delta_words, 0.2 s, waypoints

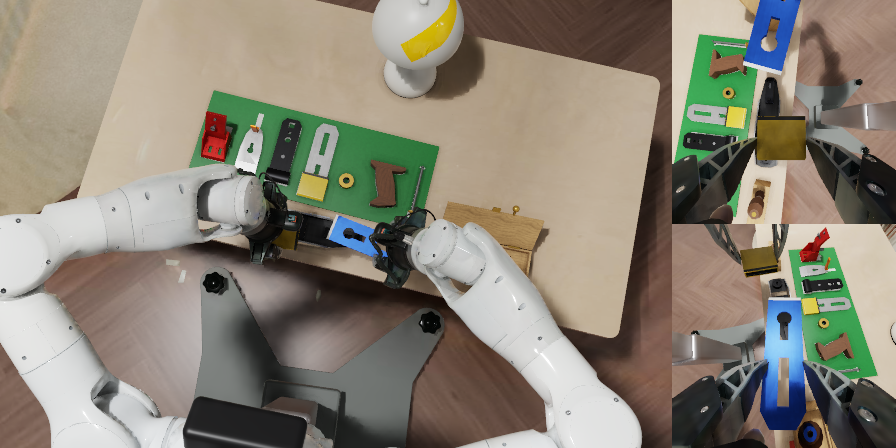R 78 1232 218, -39 90 21, 38 -4 92, 50. L -113 1241 245, 25 97 -3, -14 1 -99, 58. Camera 1413, -1 98 21, 100 1 0

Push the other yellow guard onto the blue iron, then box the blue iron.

R left 12 down 4 away 2 tipnear 1 ccw 4 tipleft 1 close 12 L right 0 tipaway 0 close 12
